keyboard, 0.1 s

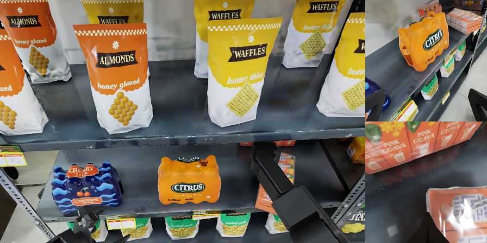R 305 795 662, 28 80 54, 91 -5 -41, 0. L -194 678 335, 64 35 69, 68 16 -72, 99. Camera 869, -1 68 73, 100 2 0

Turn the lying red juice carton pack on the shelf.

R> d7 f1 s3 e3
